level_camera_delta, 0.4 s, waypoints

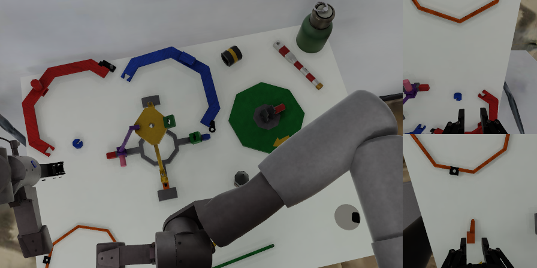R -61 899 28, -12 99 1, -2 -1 100, 24. L -316 840 194, -6 97 25, -98 -1 -20, 24. Camera 960, 0 95 31, 100 0 0

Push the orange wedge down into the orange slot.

R497510499501500499499 L500500500500500500501
